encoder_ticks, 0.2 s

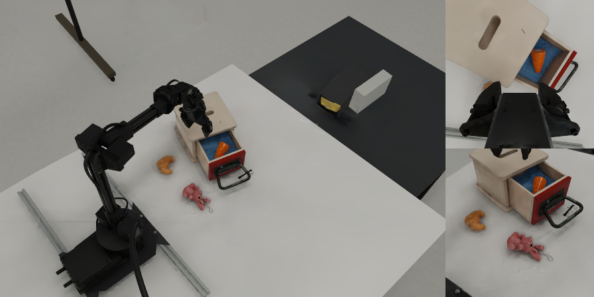R joints 18 1 12 -5 66 3, 317 90 171, 19 -2 -98, 26 -96 7, 56. Camera -75 -489 1005, 38 46 -80, 77 -64 0
2257,2060,2184,1995,2795,2086,56

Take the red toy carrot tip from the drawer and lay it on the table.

2196,2065,2184,2034,2774,1911,56
